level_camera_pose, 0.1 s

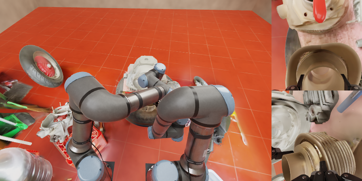R 153 859 585, -38 58 72, 27 82 -51, 0. L 103 836 640, -16 99 4, 28 0 96, 62. Camera 1183, 0 77 64, 100 0 0
R538715396462558572527582449000 L526709410484599504528500596062

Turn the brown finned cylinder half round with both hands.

R540715398453556568532583454000 L526709410485599501509500600022
